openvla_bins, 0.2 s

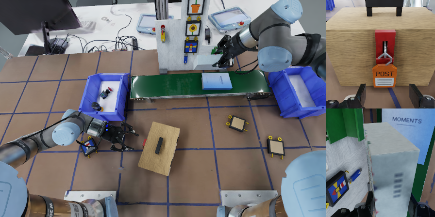R 242 -226 700, -34 14 93, 0 99 -15, 49. L -139 165 740, 86 41 31, -29 88 -38, 66. Camera 814, -6 -41 -91

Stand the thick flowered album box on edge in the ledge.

151 111 133 89 130 132 105 128 128 128 128 128 128 191
